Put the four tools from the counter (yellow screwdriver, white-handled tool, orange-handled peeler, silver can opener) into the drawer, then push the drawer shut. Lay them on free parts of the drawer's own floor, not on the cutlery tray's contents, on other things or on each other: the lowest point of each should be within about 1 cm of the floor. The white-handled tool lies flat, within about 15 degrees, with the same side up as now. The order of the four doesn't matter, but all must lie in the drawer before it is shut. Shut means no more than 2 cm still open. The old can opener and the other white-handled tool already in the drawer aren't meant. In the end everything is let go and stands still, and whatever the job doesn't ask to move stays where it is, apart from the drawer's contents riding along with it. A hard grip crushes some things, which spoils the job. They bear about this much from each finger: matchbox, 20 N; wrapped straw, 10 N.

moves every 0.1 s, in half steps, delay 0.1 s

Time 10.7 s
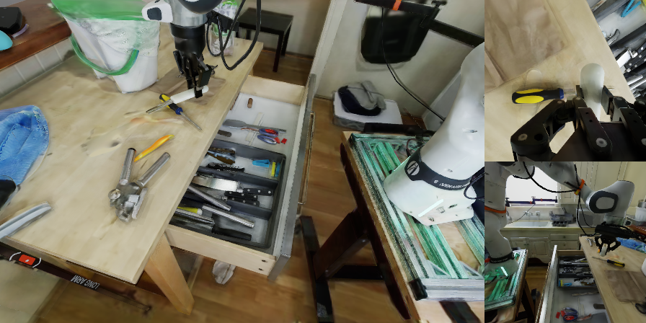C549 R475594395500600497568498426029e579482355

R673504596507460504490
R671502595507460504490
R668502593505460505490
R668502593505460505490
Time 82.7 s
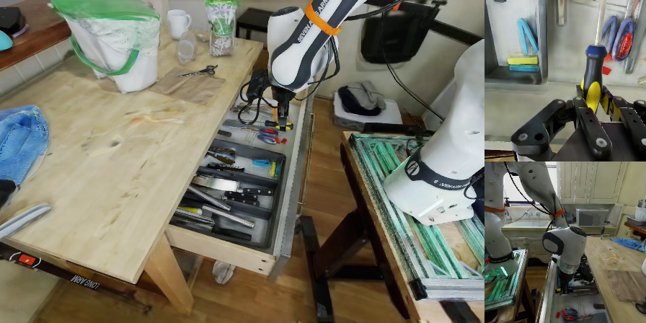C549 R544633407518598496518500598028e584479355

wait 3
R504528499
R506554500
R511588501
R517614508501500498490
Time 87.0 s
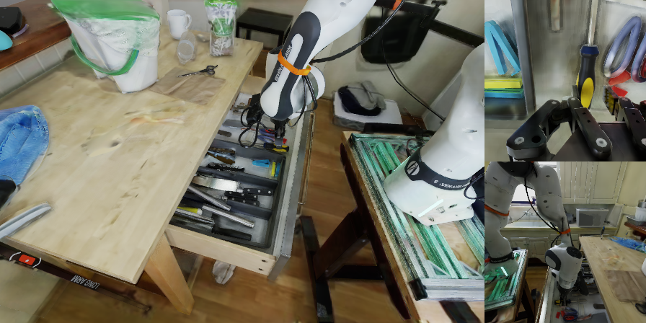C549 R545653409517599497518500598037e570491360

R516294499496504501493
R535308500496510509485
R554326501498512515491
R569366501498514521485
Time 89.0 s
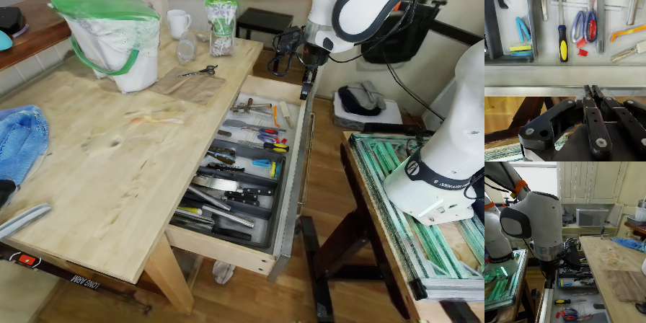C549 R556607414501600499526501596008e628468359

R497498503
R497498503
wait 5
R523506493500492500500
R549510488500488500500
R586524480501478502492
R614538469499472504492
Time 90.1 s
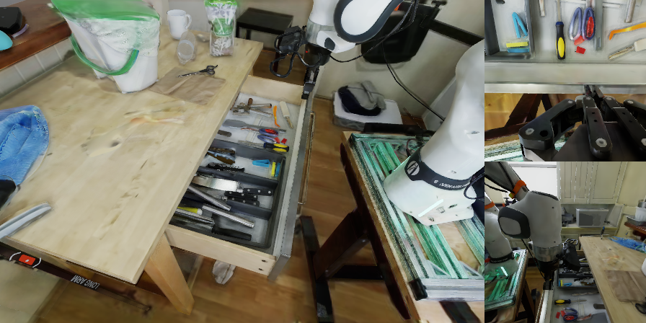C549 R558607415502600500525500597008e629468359

R596564466498474507493e527500486
R565586465497480511500e465498500
R526592474498486509500
R504596484501492504500
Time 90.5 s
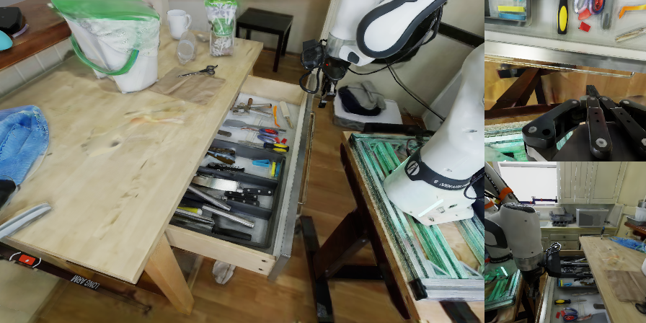C549 R573614413502600499514501599000e635469358

R492578500
R487560512505496496500
R482540518507496496500
R478522525508496498500
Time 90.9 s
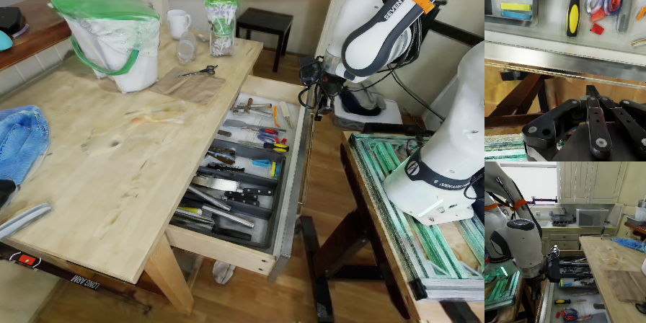C549 R572625409499600496512504599000e620469360

R474512526506498498500
R471508523
R470508519
R470508517
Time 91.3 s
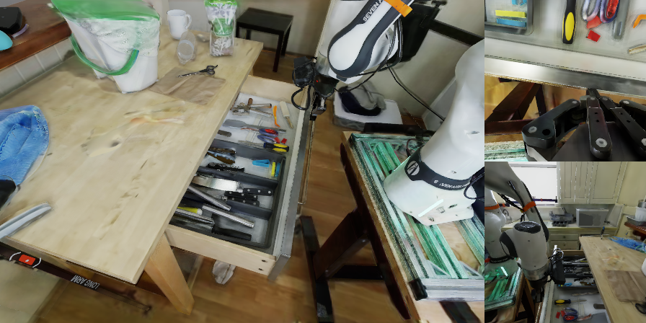C549 R569626411500600497511503599000e611470360

R454506520504500501500
R438504524505502505500
R417502530507502509500
R402500534507504510500
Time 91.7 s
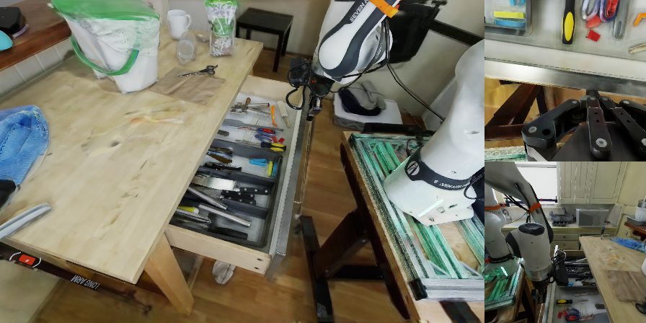C549 R565627412500600497513503599000e605471359

R381500540508506512500
R365500545507506517500
R354500548507508519500
R346500550507508519500
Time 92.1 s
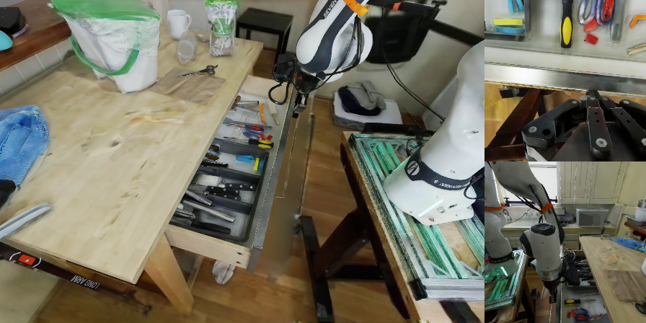C549 R554627415495600498517503599000e598473358

R345500553507508519500
R345502553508508521500
R353502553508508521500
R359504553507510519500
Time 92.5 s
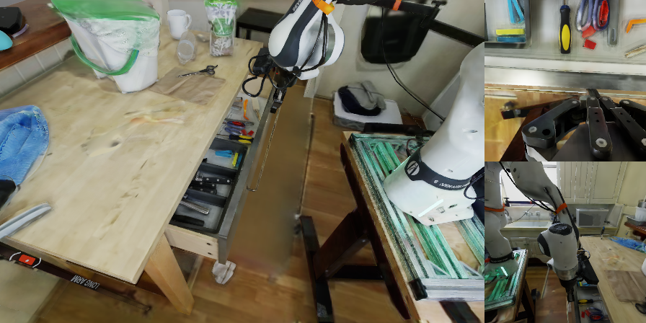C549 R532627421486599501521502598000e587478359

R380506547506508515500
R400508543506508513500
R419508538505506509500
R433508534502506508500
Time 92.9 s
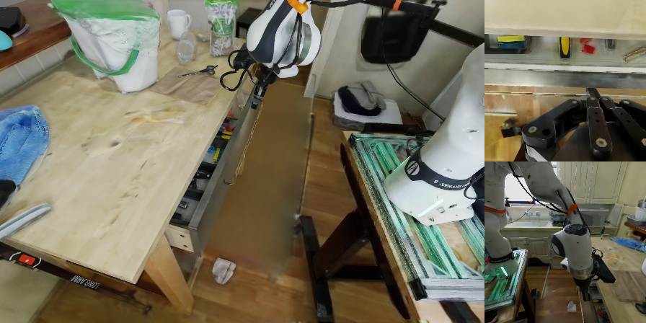C549 R517627425480598504523501597000e581482360

R440508532501506504500
R444508531501506504500e459532503
R446508530501506504500
R448508529503506503500
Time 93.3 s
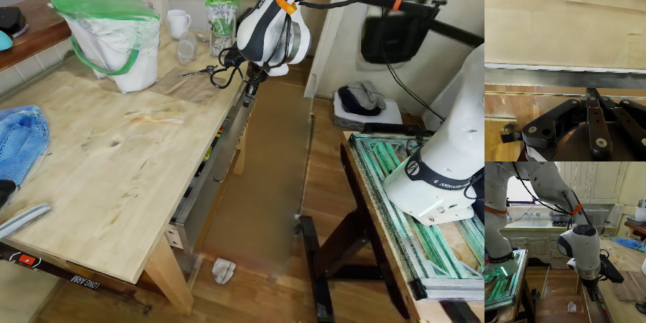C549 R510627426478598504523502597000e577485360

R460508526503508503500
R469508523502508501500
R479510521502508501500
R485508519502506501500
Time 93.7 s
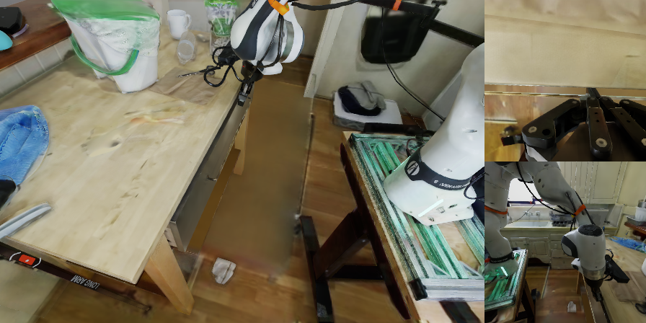C549 R506627428478597503523502597000e575487360

R487508518502506501500
R487506518503506503500
R486506516503506503500
R486506516503506503500
R486504516503504503500
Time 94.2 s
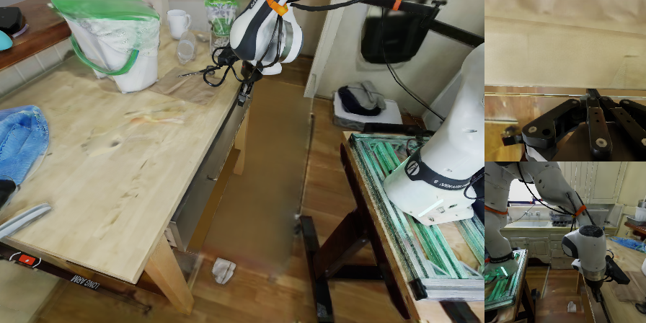C549 R506627428478598503524502597000e574487360

R485504515
R485502515
R485500513
R485498513
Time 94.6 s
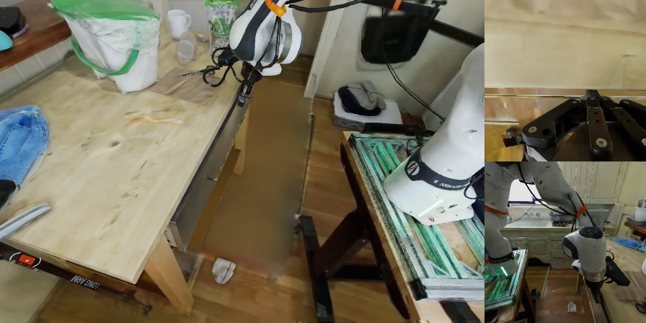C549 R506628428478598503525502597000e574488360

R484496511
R484496511
R510484505504500499514
R534470501505500495509
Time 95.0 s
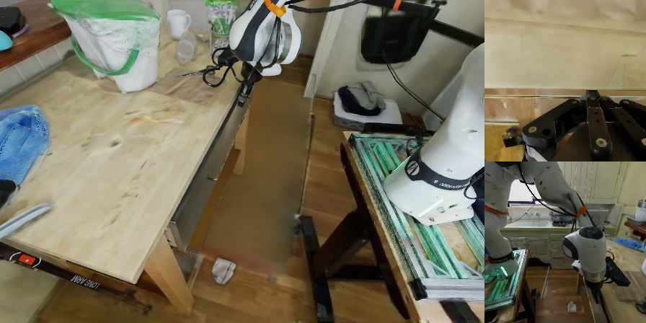C549 R506628429478598504526502597001e574488360

R557448494504500491525
R577430480501500487516
R584418468497500488533
R589416454490500488524
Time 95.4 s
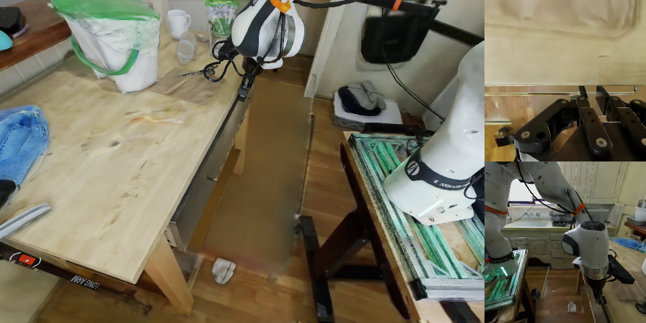C549 R508622433481598509526496597025e576485358

R587420446488500489533
R584426445486500487525
R579434442486502487533
R577438443486502487525
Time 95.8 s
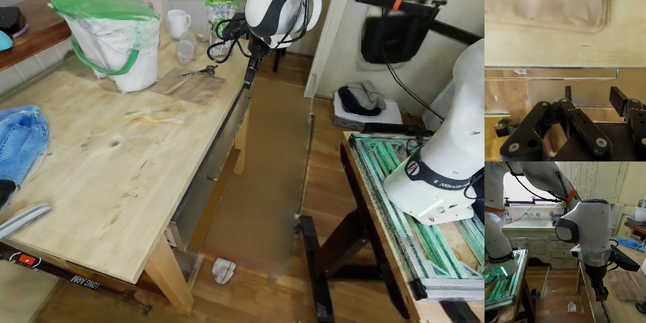C549 R513607433484598510526494596060e586478355

R571456444487500489523
R568472445487500491514
R560494449488500493505
R557510452488500493500
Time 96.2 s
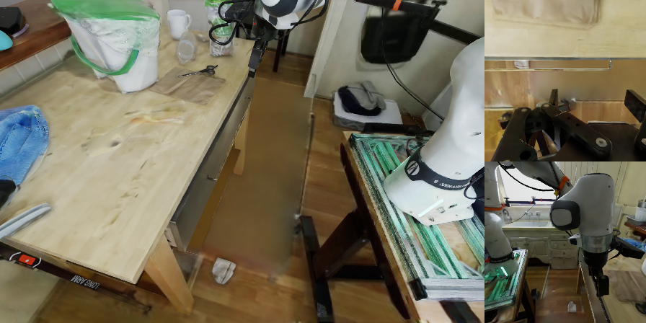C549 R516597432486599509526495596088e596473355

R553520454490498493500
R552526456489498491500
R550526457490498493500
R549524459491498492500
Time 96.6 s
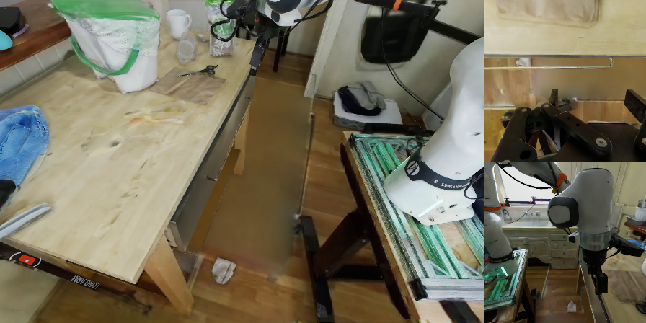C549 R517596431486599508526496596088e598472355

R543520463492500494500
R533514470493500496500
R519508480
R510504491
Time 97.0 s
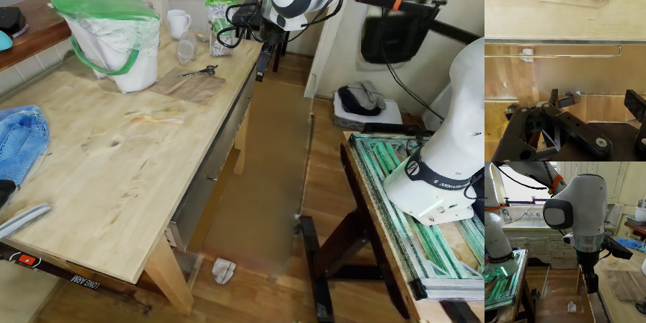C549 R522598427489599504526499597088e601471356

hold
R499502502
R497502505
R497502505
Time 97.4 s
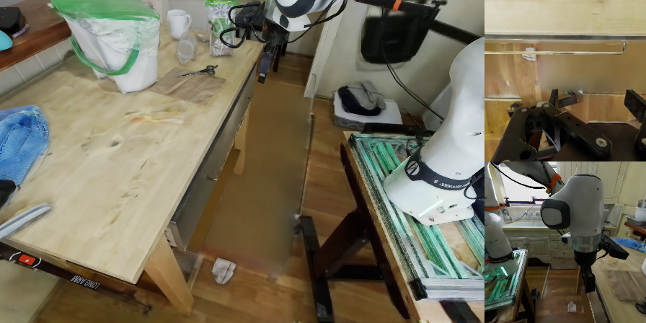C549 R523599425489599503526500597088e603471356

R498502507
R498502507
R498502507
R498502507
R498502507
R497500505
R495500505
R495498505
R497498503
hold
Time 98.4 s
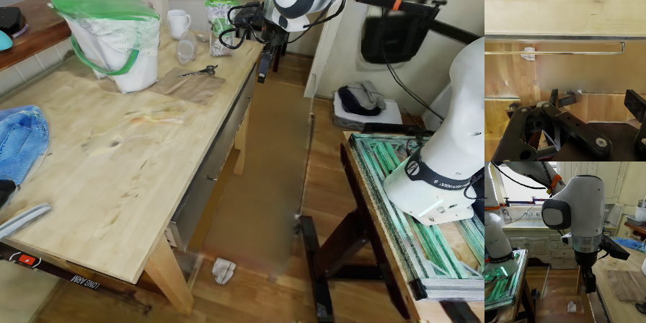C549 R523599426490599504526499597088e602471356

hold
hold
hold
hold
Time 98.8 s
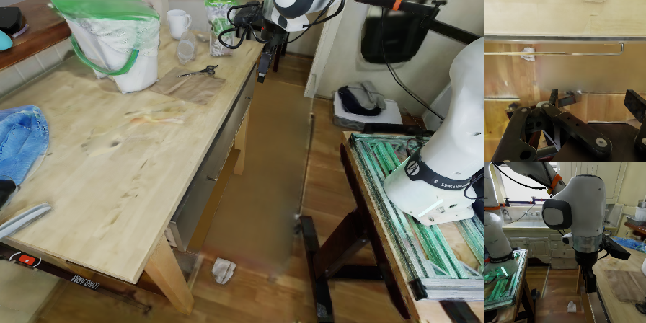C549 R522599426490599504526499597088e602471356

hold
hold
hold
hold
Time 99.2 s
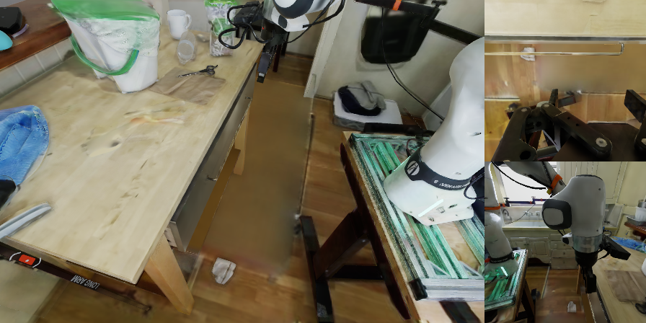C549 R522599426490599504526499597088e602471356

hold
hold
hold
hold
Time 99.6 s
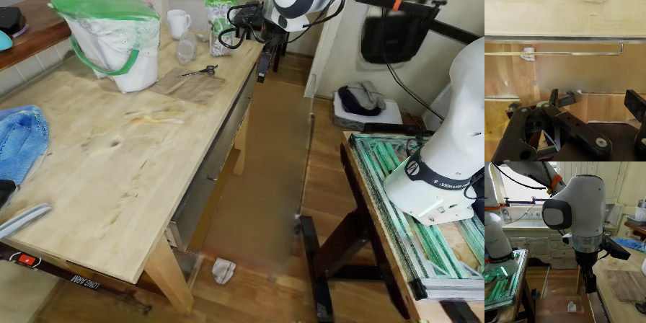C549 R522599426490599504526499597088e602471356

done
